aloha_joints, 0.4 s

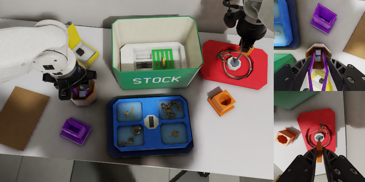R joints 10 -73 -55 -39 49 25 69, 555 -296 117, -5 -15 -99, 96 -30 0, 13. L joints -16 -35 38 -106 17 -29 -57, 386 227 82, 4 1 -100, -15 99 0, 42. Camera 88 12 787, 39 4 -92, 9 -100 0
[-0.284, -0.618, 0.669, -1.849, 0.304, -0.502, -0.999, 0.51, 0.177, -1.266, -0.964, -0.677, 0.858, 0.434, 1.207, 0.16]

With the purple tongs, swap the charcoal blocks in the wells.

[-0.398, -0.585, 0.642, -1.886, 0.181, -0.551, -1.113, 0.47, 0.177, -1.266, -0.964, -0.677, 0.858, 0.434, 1.207, 0.00]
